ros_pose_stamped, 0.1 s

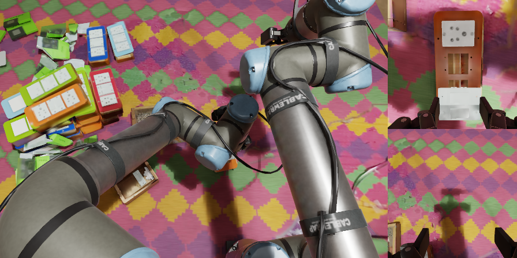R 548 -287 410, 47 0 -88, 2 -100 1, 88. L 342 -161 100, 0 0 -100, 23 -97 0, 56. Camera 25 -36 974, 42 -2 -91, 1 -100 2
right_pose: {position: {x: 0.5476, y: -0.2873, z: 0.4098}, orientation: {x: 0.970, y: 0.009, z: 0.243, w: 0.005}}
right_gripper: {position: 0.0876}
left_pose: {position: {x: 0.3425, y: -0.1611, z: 0.1000}, orientation: {x: -0.993, y: -0.118, z: 0.000, w: 0.002}}
left_gripper: {position: 0.0564}

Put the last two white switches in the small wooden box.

right_pose: {position: {x: 0.5476, y: -0.2873, z: 0.4099}, orientation: {x: 0.970, y: 0.009, z: 0.244, w: 0.005}}
left_pose: {position: {x: 0.3380, y: -0.1450, z: 0.1032}, orientation: {x: -0.996, y: -0.089, z: 0.007, w: 0.002}}
left_gripper: {position: 0.0355}
